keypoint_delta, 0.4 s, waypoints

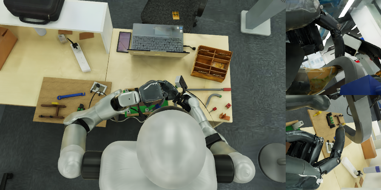R 59 1055 391, -90 -32 -30, -34 5 94, 30, tips 27 108 126, 18 144 135, 2 107 74, -19 110 78, -39 109 74. L 97 1010 352, 46 75 48, -78 60 -19, 13, tips 56 -117 110, 55 -137 127, 28 -105 67, 7 -114 72, -12 -119 68. Camera 1323, 0 94 33, 100 0 0

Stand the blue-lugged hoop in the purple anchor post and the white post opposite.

R500499512498504504500505495i500500500 L500499499512491502492506497t500500500
